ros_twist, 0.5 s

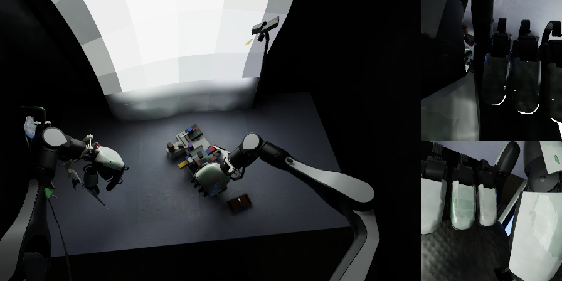R 391 -21 116, -30 -17 -94, 48 -88 0, 11, tips 51 92 63, 56 59 68, 21 75 0, 32 74 -16, 44 72 -32. L 373 337 194, -86 -5 -51, 40 -69 -60, 24, tips 37 -97 67, 39 -52 73, 15 -76 5, 31 -74 -7, 46 -73 -20. Camera 135 9 953, 45 -5 -89, -11 -99 0

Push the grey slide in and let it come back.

right_twist: {linear: {x: -0.020, y: -0.015, z: 0.010}, angular: {x: -0.01, y: 0.04, z: 0.02}}
right_gripper: {position: 0.016}
right_thumb: {thumb_x: 0.000, thumb_y: 0.000, thumb_z: 0.000}
right_index: {index_x: 0.000, index_y: 0.000, index_z: 0.000}
right_middle: {middle_x: 0.000, middle_y: 0.000, middle_z: 0.000}
right_ring: {ring_x: 0.000, ring_y: 0.000, ring_z: 0.000}
right_little: {little_x: 0.000, little_y: 0.000, little_z: 0.000}
left_twist: {linear: {x: 0.000, y: 0.000, z: 0.000}, angular: {x: 0.00, y: 0.00, z: 0.00}}
left_gripper: {position: 0.030}
left_thumb: {thumb_x: 0.000, thumb_y: 0.000, thumb_z: 0.000}
left_index: {index_x: 0.000, index_y: 0.002, index_z: 0.001}
left_middle: {middle_x: 0.000, middle_y: 0.000, middle_z: 0.000}
left_ring: {ring_x: 0.000, ring_y: 0.000, ring_z: 0.000}
left_little: {little_x: 0.000, little_y: 0.000, little_z: 0.000}
